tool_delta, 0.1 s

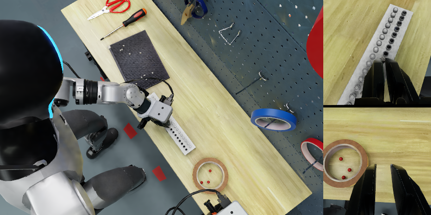R 171 770 -47, 55 71 43, 61 1 -79, 17. L 17 843 188, 63 69 -35, -49 0 -87, 5. Camera 873, 0 96 28, 100 0 0

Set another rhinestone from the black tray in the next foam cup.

R500500500500500500499 L500500500500500500512
